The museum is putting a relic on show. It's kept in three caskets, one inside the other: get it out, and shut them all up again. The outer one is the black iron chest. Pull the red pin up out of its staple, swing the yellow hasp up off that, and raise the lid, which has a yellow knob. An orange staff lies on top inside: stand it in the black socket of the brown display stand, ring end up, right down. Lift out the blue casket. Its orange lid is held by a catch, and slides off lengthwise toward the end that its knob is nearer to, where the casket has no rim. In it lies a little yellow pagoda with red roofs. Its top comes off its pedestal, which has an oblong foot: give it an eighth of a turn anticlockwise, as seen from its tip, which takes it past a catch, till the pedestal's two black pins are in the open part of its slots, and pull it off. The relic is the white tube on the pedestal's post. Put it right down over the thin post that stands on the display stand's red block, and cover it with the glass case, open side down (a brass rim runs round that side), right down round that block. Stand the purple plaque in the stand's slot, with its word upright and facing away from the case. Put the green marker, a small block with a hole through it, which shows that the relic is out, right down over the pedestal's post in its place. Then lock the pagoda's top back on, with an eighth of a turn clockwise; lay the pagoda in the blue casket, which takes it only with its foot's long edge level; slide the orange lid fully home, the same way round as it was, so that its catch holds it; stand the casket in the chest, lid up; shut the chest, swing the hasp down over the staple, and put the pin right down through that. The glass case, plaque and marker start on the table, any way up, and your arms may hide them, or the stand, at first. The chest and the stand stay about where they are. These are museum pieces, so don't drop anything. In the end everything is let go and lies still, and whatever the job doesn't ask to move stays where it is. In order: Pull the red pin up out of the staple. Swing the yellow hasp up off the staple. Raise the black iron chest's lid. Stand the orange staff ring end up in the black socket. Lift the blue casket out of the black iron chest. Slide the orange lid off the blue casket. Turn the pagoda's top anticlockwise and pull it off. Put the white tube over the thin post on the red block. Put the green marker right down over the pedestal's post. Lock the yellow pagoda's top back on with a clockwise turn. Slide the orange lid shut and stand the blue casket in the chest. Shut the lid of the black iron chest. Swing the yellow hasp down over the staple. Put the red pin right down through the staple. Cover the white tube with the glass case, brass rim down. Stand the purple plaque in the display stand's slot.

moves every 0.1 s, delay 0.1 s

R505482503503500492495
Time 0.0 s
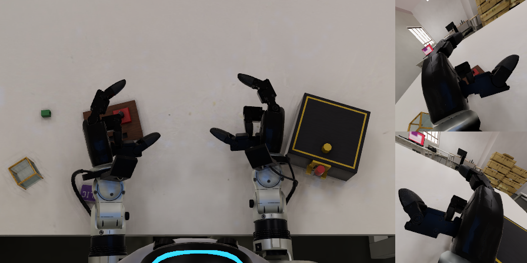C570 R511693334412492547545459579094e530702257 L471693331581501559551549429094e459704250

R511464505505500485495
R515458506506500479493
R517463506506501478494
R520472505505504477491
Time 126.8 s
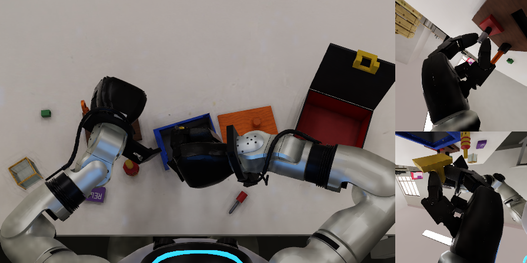C570 R492695316464551578422530445011e561659287 L457710337465591523449502414012e430683276

L500500500500500500514
L500499500500500500509
L500499500500500500508
L500499500500500500507
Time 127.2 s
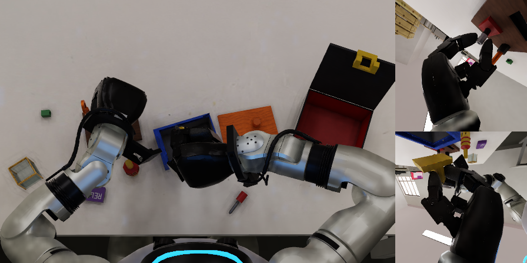C570 R492695316464551578422530445011e561659287 L457711337465591523449502414018e430683275

L500499501500500500506
L500499501500500500506
L503486498500500500505
L506474495500500500505
L504458496501499500505
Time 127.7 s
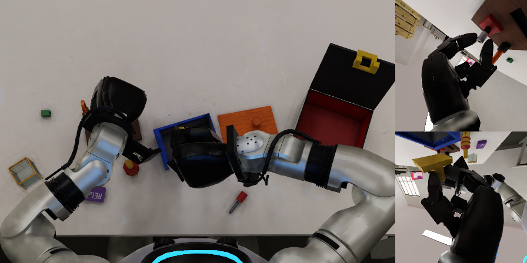C570 R492695316464551578422530445011e561659287 L458709337464590522449501414019e429682276

L498451499501498500505
L488446502500496500505
L483446503498496499505
L471454505498494500505
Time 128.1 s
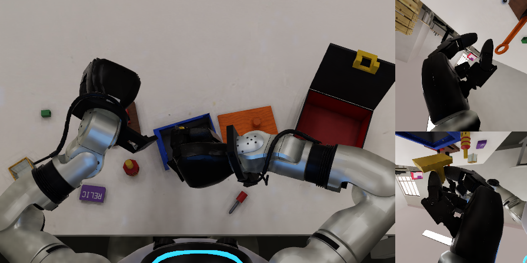C570 R492695316464551578422530445011e561659287 L455690337461589524452502412019e427674279

L461463506498493501505
L457486506498492501500
L460503505499492500500
L465513504500493500500
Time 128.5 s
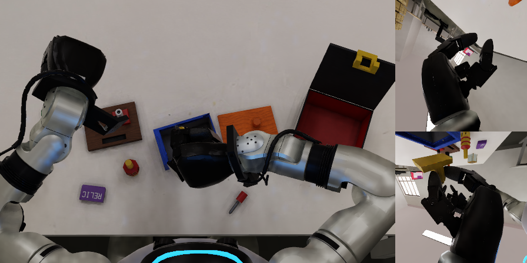C570 R492695316464551578422530445011e561659287 L442680339456588519460500408019e422666277

L469521503500494500500
L473527502500495500500
L474531501501495500500
L476533501501495501500e500516490
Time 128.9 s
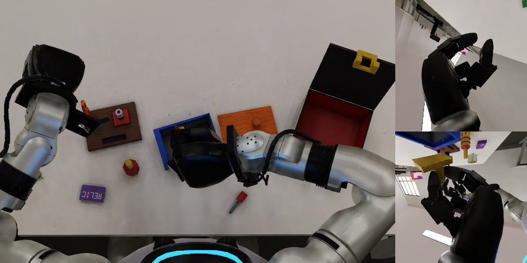C570 R492695316464551578422530445011e561659287 L432688339455588515465499406019e420668273

L477534501502495503500
L480531502503496503500
L484518503503497503500
L487517502502498503500
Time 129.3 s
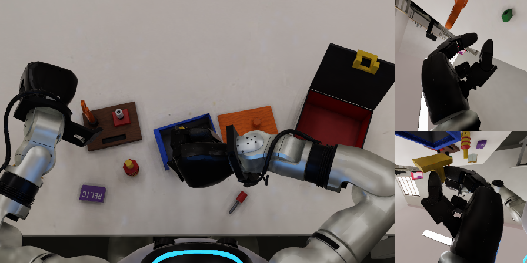C570 R492695316464551578422530445011e561659287 L426701339455588514469499405019e421673270

L488517501501498503500
L488518500501498502500
L490514500501498502500
L491512500501498502500
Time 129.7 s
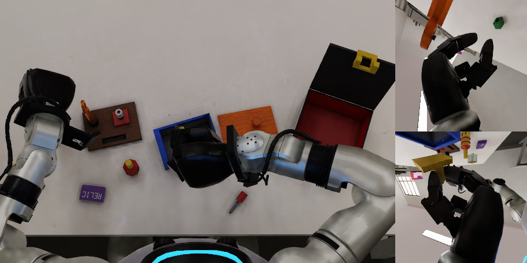C570 R492695316464551578422530445011e561659287 L424707339454588514470500404019e422676269

L492510500501498502500
L492509499
L492508499
L493508500
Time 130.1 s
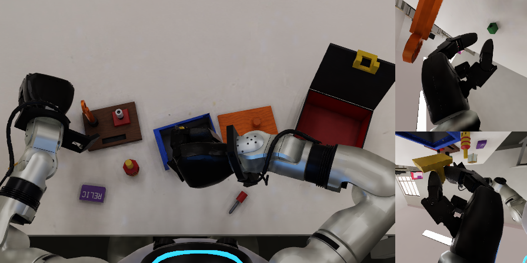C570 R492695316464551578422530445011e561659287 L422710339454588514472500404019e422677269

L494508500
L495505500
L496503499
L496501499
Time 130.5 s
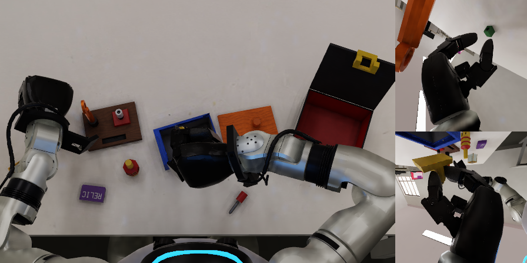C570 R492695316464551578422530445011e561659287 L421712339454588514472500404019e423678269

L497501499
L497501499
L497500500
L497500500
L498500500
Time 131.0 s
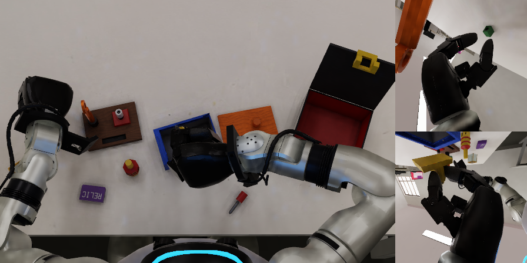C570 R492695316464551578422530445011e561659287 L421713339453587514472500404019e423678269

hold
hold
L497505501
L496509502500501501500
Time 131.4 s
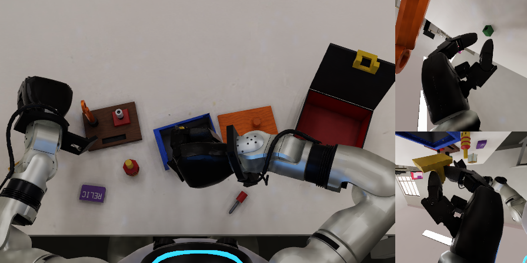C570 R492695316464551578422530445011e561659287 L420713339452587514472500404019e423678269

L496511502
L498509502
L499506502
L499506502
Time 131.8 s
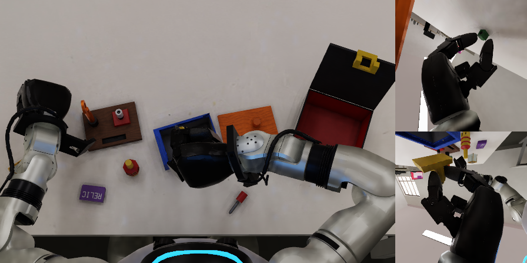C570 R492695316464551578422530445011e561659287 L419716339451586514472500404019e423679269

L498507502
L498509501
L499507501
L500503502500501500479
